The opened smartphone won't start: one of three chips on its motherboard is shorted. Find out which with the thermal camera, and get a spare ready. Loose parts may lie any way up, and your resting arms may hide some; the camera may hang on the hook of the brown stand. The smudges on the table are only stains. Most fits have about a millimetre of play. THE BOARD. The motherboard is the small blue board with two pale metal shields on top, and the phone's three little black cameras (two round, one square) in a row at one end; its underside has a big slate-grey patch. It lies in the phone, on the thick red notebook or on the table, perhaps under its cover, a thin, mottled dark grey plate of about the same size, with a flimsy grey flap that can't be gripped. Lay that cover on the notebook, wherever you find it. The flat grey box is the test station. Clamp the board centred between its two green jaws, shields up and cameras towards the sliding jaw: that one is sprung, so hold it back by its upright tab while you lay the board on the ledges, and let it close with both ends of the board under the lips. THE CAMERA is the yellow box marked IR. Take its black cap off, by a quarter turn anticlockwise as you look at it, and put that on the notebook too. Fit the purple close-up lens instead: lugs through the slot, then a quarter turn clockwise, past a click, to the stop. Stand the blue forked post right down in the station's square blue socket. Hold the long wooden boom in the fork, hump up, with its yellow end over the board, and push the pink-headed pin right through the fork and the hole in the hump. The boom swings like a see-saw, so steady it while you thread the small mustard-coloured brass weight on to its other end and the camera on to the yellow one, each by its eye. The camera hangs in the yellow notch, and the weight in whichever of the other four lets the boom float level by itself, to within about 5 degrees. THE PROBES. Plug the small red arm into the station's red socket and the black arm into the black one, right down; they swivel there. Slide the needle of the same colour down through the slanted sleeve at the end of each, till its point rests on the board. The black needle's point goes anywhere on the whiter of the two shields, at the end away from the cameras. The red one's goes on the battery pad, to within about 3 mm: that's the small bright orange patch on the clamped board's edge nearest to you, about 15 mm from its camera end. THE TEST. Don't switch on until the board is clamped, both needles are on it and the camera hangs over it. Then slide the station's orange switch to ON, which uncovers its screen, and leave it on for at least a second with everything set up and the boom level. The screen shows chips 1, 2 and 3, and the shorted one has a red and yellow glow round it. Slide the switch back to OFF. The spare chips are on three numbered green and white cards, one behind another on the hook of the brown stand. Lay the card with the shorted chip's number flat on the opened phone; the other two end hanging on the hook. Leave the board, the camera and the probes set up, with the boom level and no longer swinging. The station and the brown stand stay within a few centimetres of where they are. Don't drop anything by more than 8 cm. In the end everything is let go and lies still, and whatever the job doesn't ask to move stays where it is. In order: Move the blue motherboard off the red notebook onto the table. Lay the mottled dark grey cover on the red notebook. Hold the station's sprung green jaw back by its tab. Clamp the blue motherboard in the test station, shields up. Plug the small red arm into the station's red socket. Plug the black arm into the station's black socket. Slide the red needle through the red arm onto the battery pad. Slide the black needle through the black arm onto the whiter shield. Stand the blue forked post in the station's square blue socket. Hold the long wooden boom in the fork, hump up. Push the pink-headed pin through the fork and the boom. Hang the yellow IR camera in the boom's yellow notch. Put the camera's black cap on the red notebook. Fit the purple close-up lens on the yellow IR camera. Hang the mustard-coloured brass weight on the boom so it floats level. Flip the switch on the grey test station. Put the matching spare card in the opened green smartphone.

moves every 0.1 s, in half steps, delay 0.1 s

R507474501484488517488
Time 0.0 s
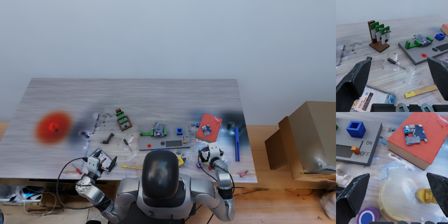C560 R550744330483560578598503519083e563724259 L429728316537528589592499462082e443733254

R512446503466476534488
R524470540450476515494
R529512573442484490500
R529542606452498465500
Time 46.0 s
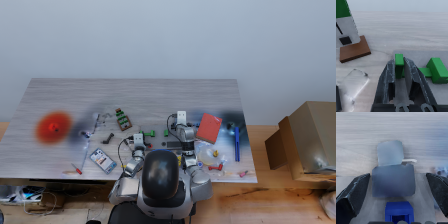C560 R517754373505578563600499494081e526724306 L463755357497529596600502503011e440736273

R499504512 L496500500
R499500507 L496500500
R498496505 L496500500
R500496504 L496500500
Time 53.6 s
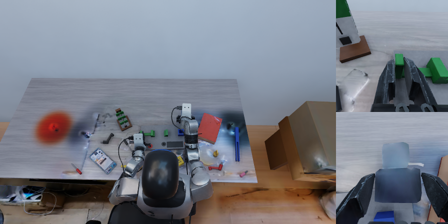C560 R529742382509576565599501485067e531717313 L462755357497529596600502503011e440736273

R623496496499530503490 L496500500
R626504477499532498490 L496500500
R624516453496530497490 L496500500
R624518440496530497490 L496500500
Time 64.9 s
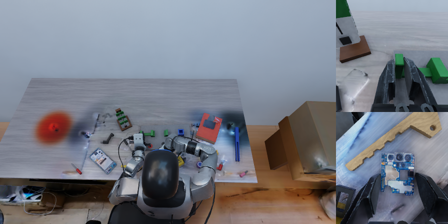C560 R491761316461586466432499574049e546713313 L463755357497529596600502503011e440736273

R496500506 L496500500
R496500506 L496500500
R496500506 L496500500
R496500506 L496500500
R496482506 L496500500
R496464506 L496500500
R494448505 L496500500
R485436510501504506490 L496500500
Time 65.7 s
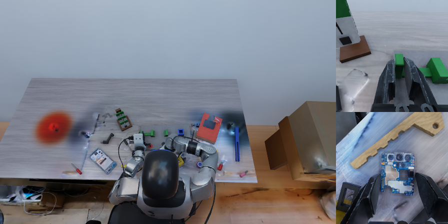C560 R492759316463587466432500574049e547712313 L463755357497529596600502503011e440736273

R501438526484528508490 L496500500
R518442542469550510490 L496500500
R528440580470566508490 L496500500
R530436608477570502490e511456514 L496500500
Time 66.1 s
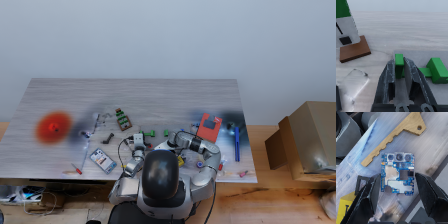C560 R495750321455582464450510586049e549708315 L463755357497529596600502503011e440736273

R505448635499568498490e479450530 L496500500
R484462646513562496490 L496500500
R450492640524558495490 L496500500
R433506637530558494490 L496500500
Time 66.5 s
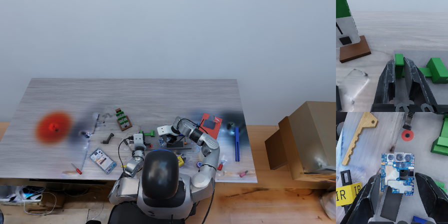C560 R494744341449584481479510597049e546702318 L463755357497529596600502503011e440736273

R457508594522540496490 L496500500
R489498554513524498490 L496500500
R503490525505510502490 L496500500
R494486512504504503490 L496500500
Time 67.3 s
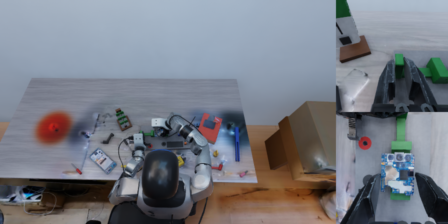C560 R487747354451587500499500600049e535701320 L463755357497529596600502503011e440736273

R493488508 L496500500
R494488510 L496500500
R494488510 L496500500
R494488510 L496500500
R493488508 L496500500
R493488508 L496500500
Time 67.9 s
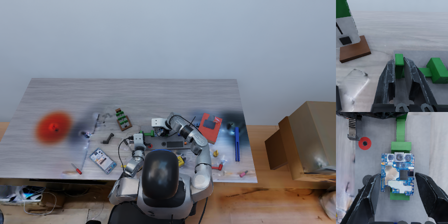C560 R488747354451587500499500600049e535701320 L463755357497529596600502503011e440736273

R493488508 L496500500
R493488508 L496500500
R493488508 L496500500
R493488508 L496500500
R493488508 L496500500
R493488508 L496500500
R493488508 L496500500
R493488508 L496500500
R495490507 L496500500
R496492506 L496500500
R498496505 L496500500
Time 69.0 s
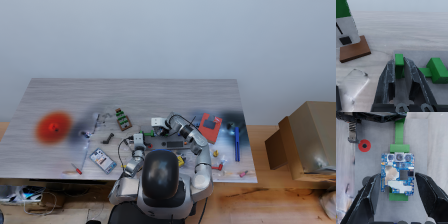C560 R487746354450587501499499600049e535701320 L463755357497529596600502503011e440736273

R497496504 L496500500
R498496501 L496500500
R498496501 L496500500
R498496501 L496500500
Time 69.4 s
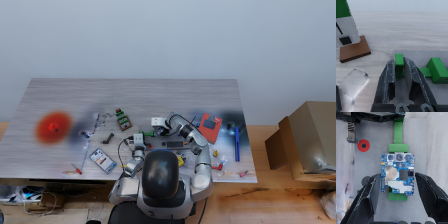C560 R487746354450587501500499600049e535701321 L463755357497529596600502503011e440736273

R499496503 L496500500
R499496503 L496500500
R500502504 L496500500
R498508505 L496500500
R498512505 L496500500
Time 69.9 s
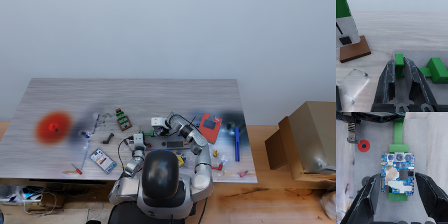C560 R487746355450587501500499600049e535701320 L463755357497529596600502503011e440736273

R498516505498500501490 L496500500
R501518502 L496500500
R503520501 L496500500
R502518499 L496500500
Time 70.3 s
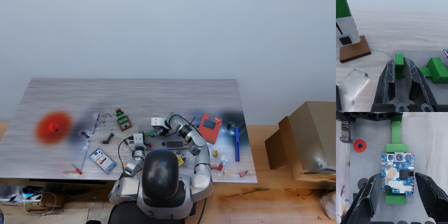C560 R486748356449586501500499600049e533702320 L463755357497529596600502503011e440736273

R500520500 L496500500
R500520500 L496500500
R503520501 L496500500
R503514501 L496500500
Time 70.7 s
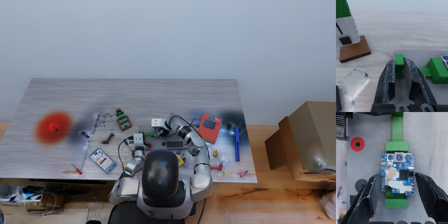C560 R486751356449586501500499600049e532703320 L463755357497529596600502503011e440736273

R502508499 L496500500
R501504497 L496500500
R501504497 L496500500
L496500500
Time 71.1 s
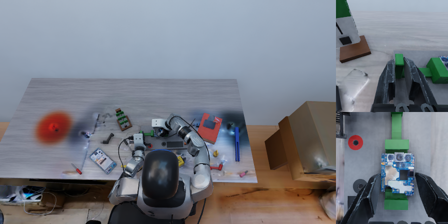C560 R486752356449586501500499600049e532703320 L463755357497529596600502503011e440736273

L496500500
L496500500
L496500500
L496500500
L496500500
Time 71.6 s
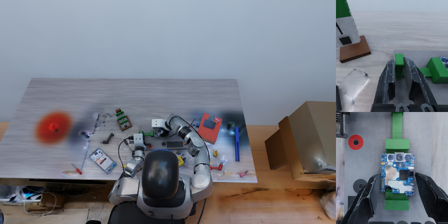C560 R487752356449586500500499600049e532704320 L463755357497529596600502503011e440736273

L496500500
R502500499 L498500501
R504500498 L502500499
R506500499 L504500500
R506500499 L507500501
R505500497 L507500501
R505500497 L507500501
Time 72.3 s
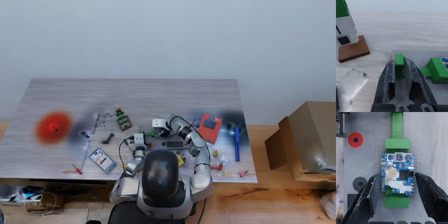C560 R488752356450586501500499600049e533704320 L464755357497529596600502503011e441736273

R503500496 L507500501
L507500501
L509500500
L509500500
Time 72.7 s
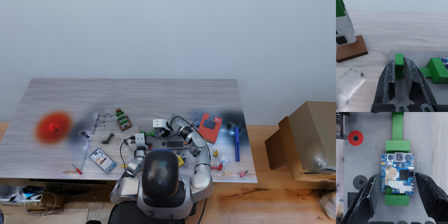C560 R488752355450586501500499600049e534704320 L465755357496529596600502503011e442737274

L507500501
hold
hold
hold
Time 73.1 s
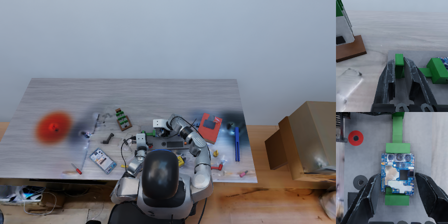C560 R488752355450586501500499600049e534704320 L466755357496529596600502504011e442737274

R500500500500500500518 L502500499500502500517
R500502500500500500518 L502500499500502500517
R500500500500500500515 L503500501500502500513
L512498501501506497500
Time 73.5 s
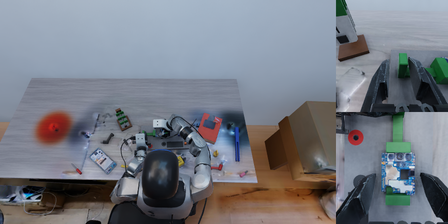C560 R488753355450587501500499600065e534704320 L464756357494529595600503506027e442737274

L512498501501506497500
L512496501501506497500
L512496501501506497500
L512496501501506497500
L512494501503506496500
L513496500503506496500
L513496500503506496500
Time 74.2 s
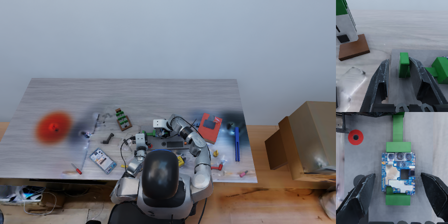C560 R488753355450587501500499600066e534704320 L464756357493530595600503506027e442737274

L512496501501506497500
L513496500501506497500
L513496500501506497500
L513494500501506497500
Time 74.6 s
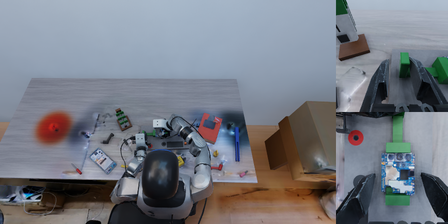C560 R488752355450586501500499600066e534704320 L464756357493530595600503506027e442737274

L513494500503506496500
L513494500503506496500
L513494500503506496500
L513496500501506497500
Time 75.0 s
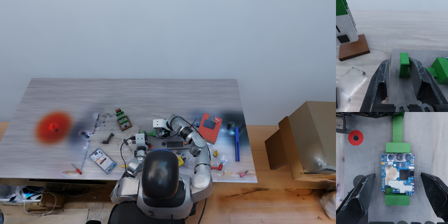C560 R488752355450586501500499600066e534704320 L464756357493530595600503506027e442737274

L513496500501506497500
L513496500501506497500
L513494500503506496500
L513494500503506496500
L512496501501506497500
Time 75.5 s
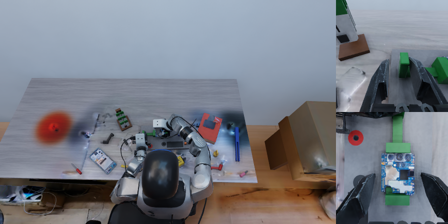C560 R488752355450586501500499600066e534704320 L464756357494530595600503506027e442737274

L511496499
L511496499
L509496500
L509498500
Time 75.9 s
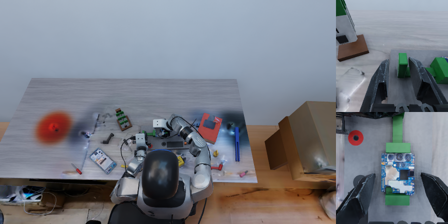C560 R488752355450586501500499600066e534704320 L464756357494530595600503505027e442737274

L509498500
L509498500
L509498500
L509498500
L507498501
L504496500
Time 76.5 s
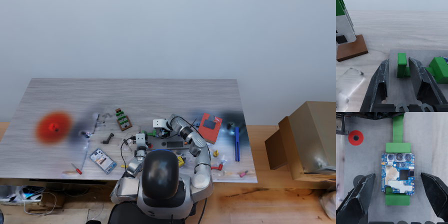C560 R488752355450586501500499600066e534704320 L465756357495530595600503504027e442737274

L503496501
hold
hold
hold
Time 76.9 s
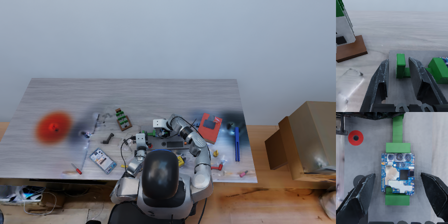C560 R488752355450586501500499600066e535703320 L465755357496529596600503504027e442737273

R510484502 L502494481
R521466501 L503490461
R524454499 L503486447
R520452495 L507484446
R537466480496500495467 L506486466
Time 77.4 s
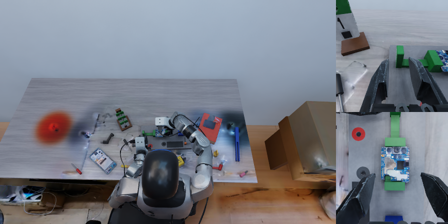C560 R492747356450587502500498600066e539701320 L465754350496530595600501503027e440736269

R555480467494502492467 L505490487
R564490453495504489480 L503496496
R544498459494502492500
R544498459496502491500
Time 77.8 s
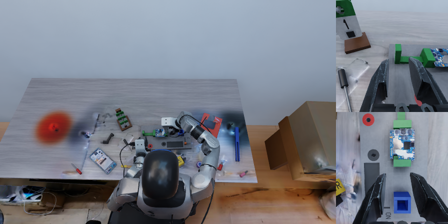C560 R504742351456590501502500600033e550699317 L466752348497529596600501503027e440735266

R552498457496504491500 L501504497
R567498450497506488500 L501504497
R545498460497504493500
R543498461498502492500 L499504498
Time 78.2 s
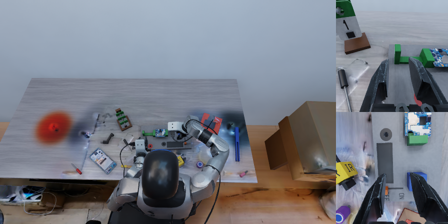C560 R513742345462592501504501600033e558697314 L466752348497529596600501503027e440735266

R552500457499504489500
R565500451501506488500
R545500460501504493500
R543502461501504493500
